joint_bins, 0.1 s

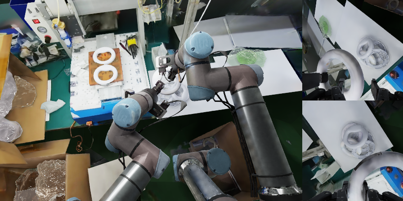R joints 67 -115 110 -107 -85 -55, 437 -319 387, 39 -7 -92, -50 82 -28, 28. L joints 22 -91 108 -152 -84 -81, 385 -210 366, 36 -61 -70, -14 71 -69, 51. Camera 93 -1 1033, 36 -22 -91, -51 -86 0

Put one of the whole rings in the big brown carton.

129 128 128 129 128 129 0 128 128 128 128 128 128 150
